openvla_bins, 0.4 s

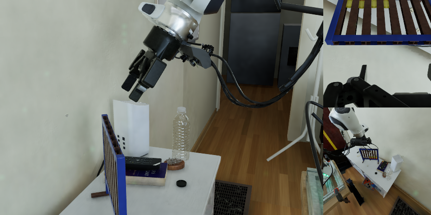R -76 -28 728, -56 83 9, 28 29 -91, 88. Camera 524, 0 -95 -30

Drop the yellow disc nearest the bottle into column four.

128 128 128 128 128 128 255
